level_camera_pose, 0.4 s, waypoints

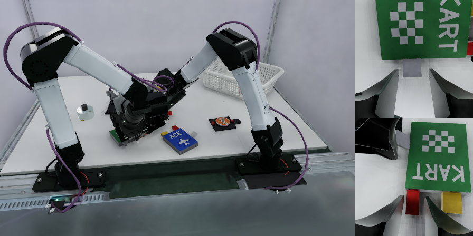R -114 581 788, -74 42 -53, -58 0 81, 30. L -165 578 716, -34 79 51, 80 -4 59, 44. Camera 607, 0 56 83, 100 0 0
R471645447426542447442500581030 L459644429466579551580496559044

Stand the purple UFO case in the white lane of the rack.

R471645446427542447441500581032 L458643430465577553581497558046
